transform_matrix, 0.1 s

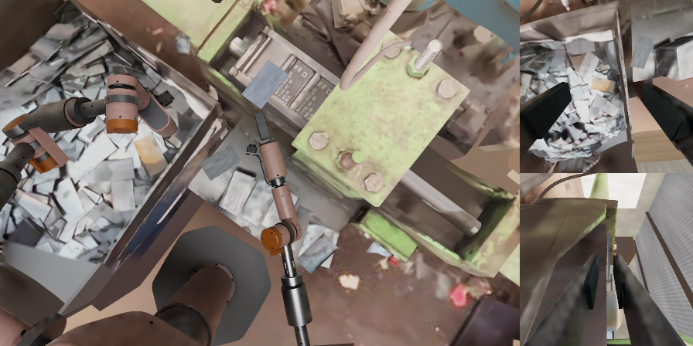R 598 101 249, 69 72 0, -1 1 100, 15. L 471 310 275, 0 0 -100, -30 -95 0, 78. Camera 404 -13 1329, 7 4 -100, 51 -86 0
right matrix: -0.723 -0.006 0.690 0.598 0.690 0.006 0.724 0.101 -0.008 1.000 -0.001 0.249; gripper: 0.015
left matrix: 0.953 -0.302 -0.004 0.471 -0.302 -0.953 -0.003 0.310 -0.003 0.005 -1.000 0.275; gripper: 0.078

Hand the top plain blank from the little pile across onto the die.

right matrix: -0.720 -0.010 0.694 0.557 0.694 0.003 0.720 0.069 -0.009 1.000 0.005 0.250; gripper: 0.016
left matrix: 0.953 -0.302 -0.005 0.471 -0.302 -0.953 -0.003 0.310 -0.004 0.004 -1.000 0.275
